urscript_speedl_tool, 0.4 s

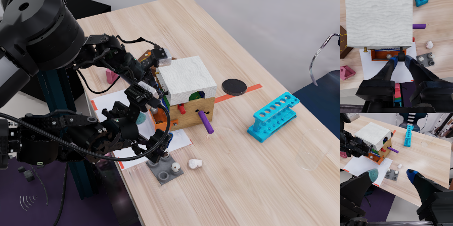R -28 553 479, 53 58 62, 76 0 -65, 69. L -30 631 663, 54 83 16, 29 0 -96, 16. Camera 771, 0 73 69, 100 0 0

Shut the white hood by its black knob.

speedl(in_tool([0.000, 0.000, 0.000, 0.00, 0.00, 0.00]), a=5) # right
rq_move(65) # right
speedl(in_tool([-0.014, -0.001, 0.015, -0.01, -0.05, -0.01]), a=5) # left
rq_move(228) # left
